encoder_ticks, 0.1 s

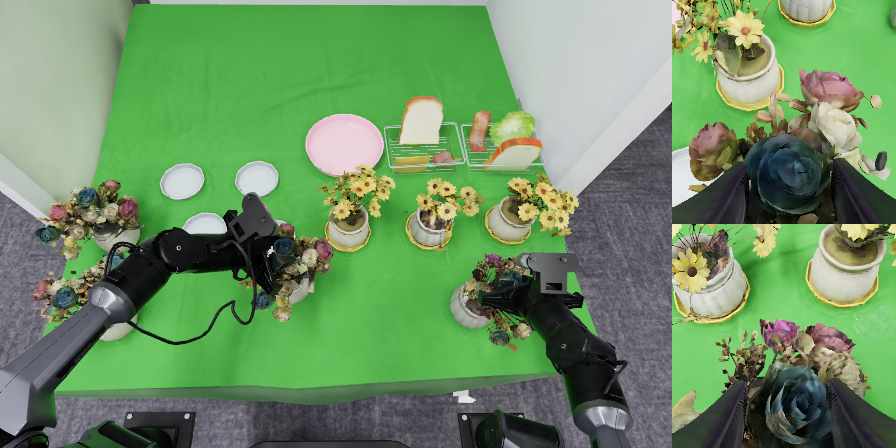R joints -16 53 -24 24 21 -32, 254 -346 173, 71 -4 -70, -6 -100 0, 41. L joints -22 84 -56 -43 37 62, 308 68 213, 36 -60 -72, -86 -51 0, 42. Camera 12 -13 855, 47 -2 -88, -3 -100 1
1864,2653,1780,2318,2287,1679,41,1793,3006,1408,1558,2470,2757,42

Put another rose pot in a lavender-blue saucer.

1852,2648,1769,2334,2302,1658,0,1827,3059,1358,1581,2431,2708,0
